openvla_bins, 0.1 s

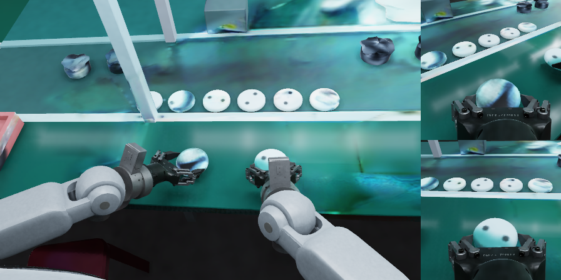R 155 59 943, 8 -27 96, 99 -6 -10, 85. L -50 57 975, 58 -16 80, 76 46 -46, 84. Camera 855, -12 -59 -80

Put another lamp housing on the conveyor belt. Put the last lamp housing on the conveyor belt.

145 116 133 128 130 130 164 106 121 136 127 122 122 166
